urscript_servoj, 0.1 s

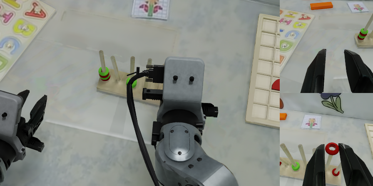R joints -47 -8 19 -15 45 57 -45, 379 -22 134, 90 13 -41, 16 -99 2, 17. L joints -2 17 14 -43 -19 55 -4, 294 195 86, 91 -7 -41, -7 -100 0, 25. Camera 117 -24 711, 34 9 -94, 24 -97 0
servoj([-0.8256, -0.1353, 0.3388, -0.2668, 0.7770, 0.9977, -0.7903]) # right
rq_move(201) # right
servoj([-0.0376, 0.2933, 0.2492, -0.7503, -0.3274, 0.9582, -0.0768]) # left
rq_move(177) # left

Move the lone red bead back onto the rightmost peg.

servoj([-0.7914, -0.2220, 0.3116, -0.3111, 0.8132, 1.0085, -0.7069]) # right
rq_move(244) # right
rq_move(179) # left
